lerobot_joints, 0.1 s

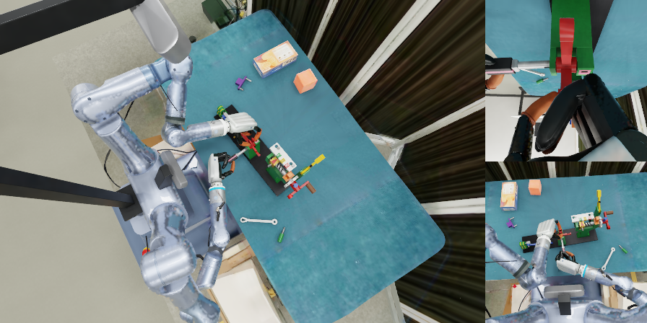R joints -10 -112 41 -109 119 23 0, 275 -1 123, 59 7 -80, -13 99 -1, 17, tips -34 96 110, -58 112 138, -43 77 79, -57 76 66, -73 78 56. L joints -85 -94 -20 -122 -10 102 26, 373 11 165, 10 -75 -65, 99 13 0, 20, tips 12 96 116, 35 120 140, 30 83 80, 44 81 69, 59 84 56. Camera 197 -224 1051, 12 20 -97, 87 -50 0
{"right_j1.pos": -9.8, "right_j2.pos": -112.0, "right_j3.pos": 41.5, "right_j4.pos": -108.9, "right_j5.pos": 119.1, "right_j6.pos": 22.9, "right_j7.pos": -0.3, "right_grip.pos": 17, "right_thumb_x.pos": -34.2, "right_thumb_y.pos": 95.9, "right_thumb_z.pos": 110.3, "right_index_x.pos": -57.7, "right_index_y.pos": 112.3, "right_index_z.pos": 138.0, "right_middle_x.pos": -42.6, "right_middle_y.pos": 77.1, "right_middle_z.pos": 78.7, "right_ring_x.pos": -56.9, "right_ring_y.pos": 76.2, "right_ring_z.pos": 66.1, "right_little_x.pos": -72.6, "right_little_y.pos": 78.1, "right_little_z.pos": 56.4, "left_j1.pos": -85.1, "left_j2.pos": -93.5, "left_j3.pos": -19.6, "left_j4.pos": -122.1, "left_j5.pos": -9.8, "left_j6.pos": 101.9, "left_j7.pos": 25.5, "left_grip.pos": 19, "left_thumb_x.pos": 12.3, "left_thumb_y.pos": 95.7, "left_thumb_z.pos": 116.5, "left_index_x.pos": 34.7, "left_index_y.pos": 119.7, "left_index_z.pos": 140.3, "left_middle_x.pos": 30.0, "left_middle_y.pos": 83.4, "left_middle_z.pos": 79.8, "left_ring_x.pos": 44.4, "left_ring_y.pos": 81.4, "left_ring_z.pos": 69.3, "left_little_x.pos": 58.5, "left_little_y.pos": 84.3, "left_little_z.pos": 56.3}

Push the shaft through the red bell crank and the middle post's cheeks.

{"right_j1.pos": -8.2, "right_j2.pos": -112.1, "right_j3.pos": 42.2, "right_j4.pos": -108.4, "right_j5.pos": 119.1, "right_j6.pos": 22.5, "right_j7.pos": 0.8, "right_grip.pos": 0, "right_thumb_x.pos": -34.7, "right_thumb_y.pos": 95.5, "right_thumb_z.pos": 111.1, "right_index_x.pos": -57.6, "right_index_y.pos": 111.5, "right_index_z.pos": 137.8, "right_middle_x.pos": -42.6, "right_middle_y.pos": 77.1, "right_middle_z.pos": 78.7, "right_ring_x.pos": -56.9, "right_ring_y.pos": 76.2, "right_ring_z.pos": 66.1, "right_little_x.pos": -72.5, "right_little_y.pos": 78.1, "right_little_z.pos": 56.4, "left_j1.pos": -85.0, "left_j2.pos": -93.5, "left_j3.pos": -19.6, "left_j4.pos": -122.1, "left_j5.pos": -9.9, "left_j6.pos": 101.9, "left_j7.pos": 25.6, "left_grip.pos": 0, "left_thumb_x.pos": 12.5, "left_thumb_y.pos": 95.4, "left_thumb_z.pos": 117.0, "left_index_x.pos": 34.7, "left_index_y.pos": 119.4, "left_index_z.pos": 140.2, "left_middle_x.pos": 30.0, "left_middle_y.pos": 83.5, "left_middle_z.pos": 79.7, "left_ring_x.pos": 44.4, "left_ring_y.pos": 81.4, "left_ring_z.pos": 69.2, "left_little_x.pos": 58.5, "left_little_y.pos": 84.3, "left_little_z.pos": 56.3}
